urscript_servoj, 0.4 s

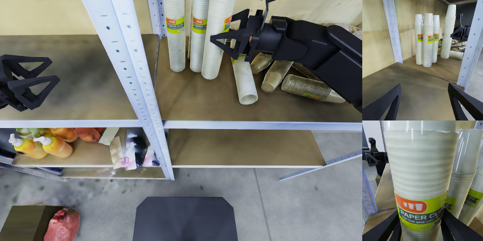R joints -48 40 51 -89 -60 37 10, 594 -63 175, 30 95 -6, 95 -29 7, 48. L joints -2 -61 0 91 58 -54 4, 497 326 144, 57 -82 1, -82 -57 0, 68. Torso joints 12. Base. Camera 217 23 406, 49 0 -87, 0 -100 0
servoj([-0.8442, 0.6978, 0.8960, -1.5590, -1.0398, 0.6388, 0.1730]) # right
rq_move(132) # right
servoj([-0.0291, -1.0578, -0.0064, 1.5823, 1.0086, -0.9485, 0.0650]) # left
rq_move(83) # left
set_torso([0.012])
set_base([0.000, 0.000, 0.0000])

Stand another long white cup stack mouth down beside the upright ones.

servoj([-0.6414, 0.6162, 0.8658, -1.8501, -0.7720, 0.0562, 0.2731]) # right
rq_move(159) # right
rq_move(81) # left
set_base([0.000, 0.000, -0.0003])
